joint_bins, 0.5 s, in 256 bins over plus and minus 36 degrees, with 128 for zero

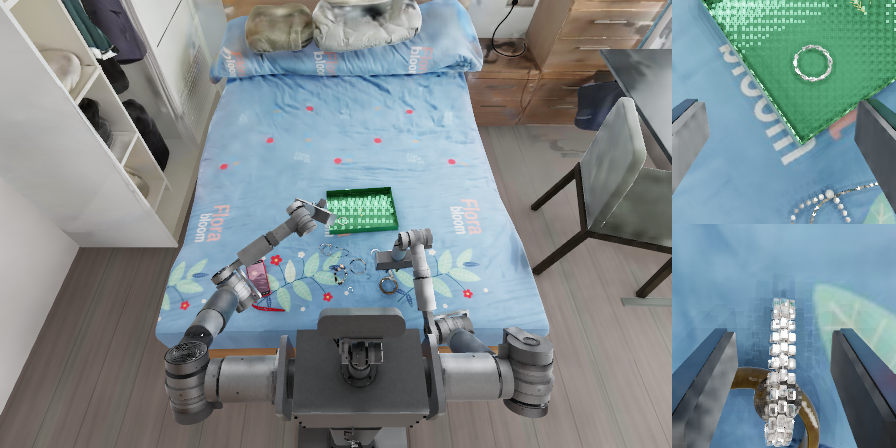R joints 134 -102 -95 -76 -6 112 4, 497 -167 35, 14 1 -99, 8 -100 0, 34. L joints -138 -90 147 -78 -24 74 -28, 693 98 156, 50 -29 -81, -50 -86 0, 54. Camera -186 30 1382, 56 2 -83, -1 -100 -2

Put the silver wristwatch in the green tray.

122 129 128 134 129 115 128 107 128 128 128 128 128 128 128 173
